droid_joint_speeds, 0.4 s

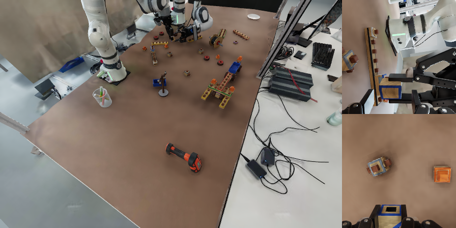R joints 42 11 28 -132 -32 143 -136, 208 -25 127, 24 2 -97, -77 62 -18, 32. L joints -28 34 -13 -124 -83 106 76, 231 4 129, -60 -78 -15, -23 -2 97, 55. Camera 821 -1087 765, -29 48 -83, 87 49 -2

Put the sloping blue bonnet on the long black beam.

[0.00, 0.00, 0.00, 0.00, 0.00, 0.00, -0.01, 1.00, -0.03, 0.02, -0.03, 0.01, -0.04, 0.04, 0.01, 0.38]
